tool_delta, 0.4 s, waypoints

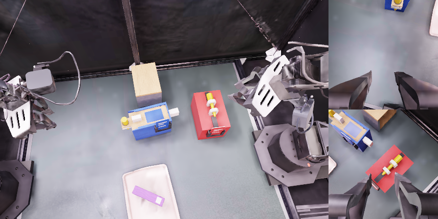R 177 452 268, -40 87 30, 60 0 80, 32. L -305 514 225, 26 96 11, 42 -1 -91, 32. Camera 732, 0 90 44, 100 0 0

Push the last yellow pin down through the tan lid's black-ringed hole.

R500500500500500499501 L487496494501498496501
